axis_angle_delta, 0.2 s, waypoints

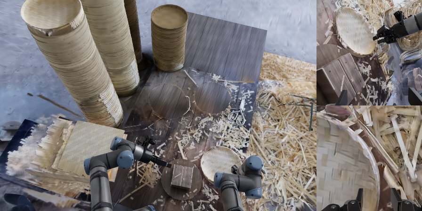R 486 -288 56, 0 0 -100, -57 -82 0, 44. L 378 113 222, 13 -85 -50, -33 -52 79, 88. Camera -38 14 1502, 50 18 -85, 35 -94 0

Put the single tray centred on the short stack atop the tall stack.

right position: -0.1 -0.3 -0.4; rotation: -0.22 0.19 -0.96 0.4; gripper: 4.4
left position: 0.0 0.0 0.0; rotation: -0.29 -0.65 -0.70 0.6
